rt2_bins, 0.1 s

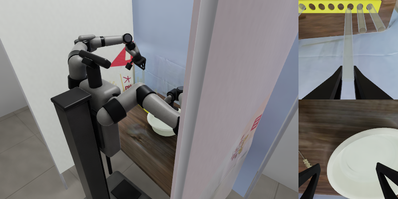R 307 -193 167, 0 -2 -100, 4 100 -2, 89. L 519 190 314, 41 -11 -91, 25 97 0, 17. Camera -433 -666 909, 63 53 -56, 64 -77 0

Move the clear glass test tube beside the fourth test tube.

0 128 128 128 128 128 128 3 127 121 132 128 127 127 219
